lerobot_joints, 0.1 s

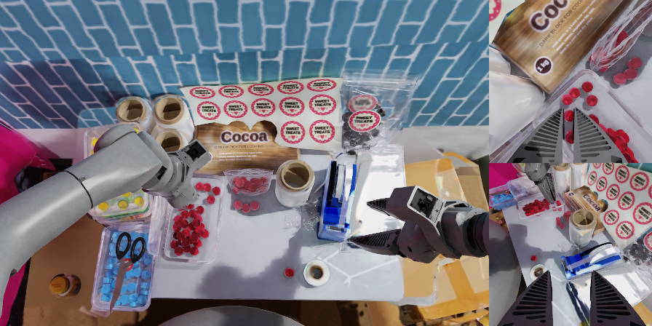R joints -31 -74 -13 -115 26 -55 66, 488 -275 167, 25 44 -86, 87 -50 0, 71. L joints -43 14 124 -59 -95 55 -12, 598 94 22, 14 -8 -99, -74 -67 -5, 16. Base. Camera 314 -74 954, 36 4 -93, 0 -100 -4
{"right_j1.pos": -30.9, "right_j2.pos": -74.5, "right_j3.pos": -13.0, "right_j4.pos": -114.6, "right_j5.pos": 25.6, "right_j6.pos": -55.2, "right_j7.pos": 65.9, "right_grip.pos": 59, "left_j1.pos": -43.5, "left_j2.pos": 13.6, "left_j3.pos": 123.7, "left_j4.pos": -58.9, "left_j5.pos": -95.4, "left_j6.pos": 54.5, "left_j7.pos": -11.8, "left_grip.pos": 14, "forward.pos": 0.0, "left.pos": 0.0, "turn_left.pos": 0.0}

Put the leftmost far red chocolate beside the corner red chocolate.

{"right_j1.pos": -30.9, "right_j2.pos": -74.5, "right_j3.pos": -13.0, "right_j4.pos": -114.6, "right_j5.pos": 25.6, "right_j6.pos": -55.2, "right_j7.pos": 65.9, "right_grip.pos": 60, "left_j1.pos": -43.5, "left_j2.pos": 13.7, "left_j3.pos": 123.7, "left_j4.pos": -59.2, "left_j5.pos": -95.4, "left_j6.pos": 54.5, "left_j7.pos": -11.6, "left_grip.pos": 9, "forward.pos": 0.0, "left.pos": 0.0, "turn_left.pos": 0.0}
